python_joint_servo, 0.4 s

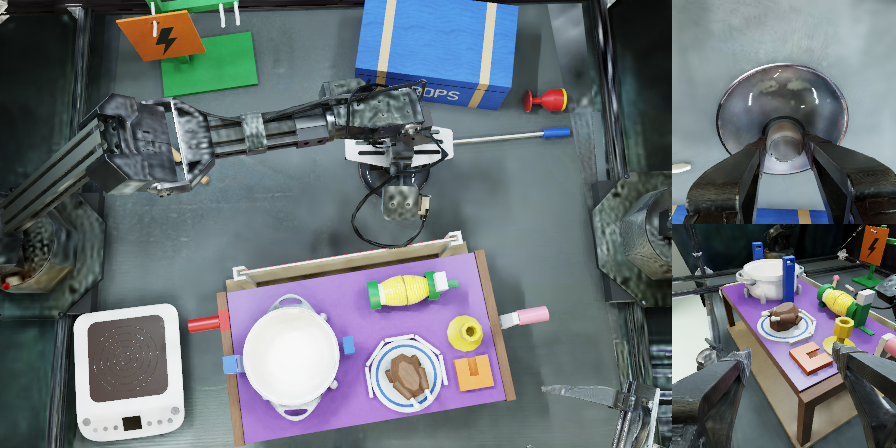R joints 81 10 36 -78 95 138, -241 -219 202, 34 94 -9, 94 -34 1, 63. L joints 13 49 -36 0 76 102, 134 -77 26, 0 0 -100, 1 100 0, 27. Camera -163 12 949, 21 1 -98, -2 -100 -1
right.servo_j([1.413, 0.173, 0.631, -1.361, 1.654, 2.402])
right.gripper.move(0.063)
left.servo_j([0.230, 0.849, -0.637, 0.005, 1.333, 1.788])
left.gripper.move(0.027)

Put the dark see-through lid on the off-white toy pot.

left.servo_j([0.229, 0.827, -0.644, 0.003, 1.358, 1.788])
left.gripper.move(0.000)
